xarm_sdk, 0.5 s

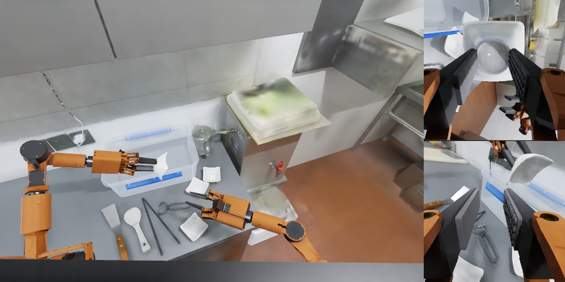R 379 70 216, 38 90 -20, 91 -33 24, 25. L 502 229 241, 25 -87 -43, 8 -42 90, 34. Base. Camera 53 -3 846, 69 1 -73, 1 -100 0
right.set_servo_cartesian([378.7, 69.6, 216.4, 129.3, -71.7, 119.2])
right.set_gripper_position(290)
left.set_servo_cartesian([501.8, 228.6, 240.9, 115.4, -2.4, 15.2])
left.set_gripper_position(393)
base.move(0.0, 0.0, 0.0)

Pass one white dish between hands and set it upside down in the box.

right.set_servo_cartesian([348.0, 49.3, 167.3, 133.8, -43.5, 125.3])
right.set_gripper_position(305)
left.set_servo_cartesian([552.4, 294.2, 228.4, 145.3, -7.1, 17.6])
left.set_gripper_position(0)
